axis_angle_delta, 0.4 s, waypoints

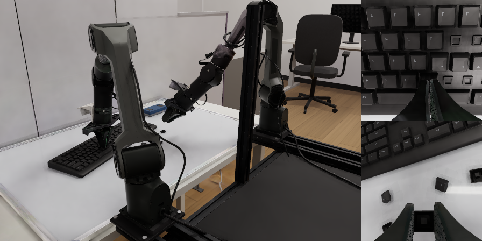R 278 -67 93, 59 35 -72, 8 -92 -38, 16. L 360 156 48, 7 5 -100, 25 -97 -3, 0. Camera -427 667 480, 61 -70 -36, -75 -66 0

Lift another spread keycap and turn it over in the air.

right position: 0.1 0.0 -0.1; rotation: 0.60 0.36 -0.72 36.9; gripper: 1.0
left position: -0.1 0.1 0.1; rotation: 0.54 0.84 0.07 0.8
